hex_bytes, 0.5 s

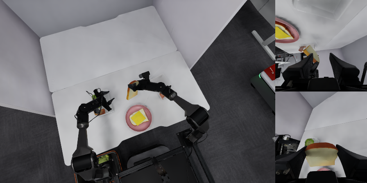R -24 895 340, -77 54 33, 63 59 51, 88. L -186 886 248, 50 66 56, -61 -19 77, 51. Camera 1103, 0 95 30, 100 0 0

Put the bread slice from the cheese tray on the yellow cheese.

7A974997283F84BA852FB74E7D08868A36A34EB7B7
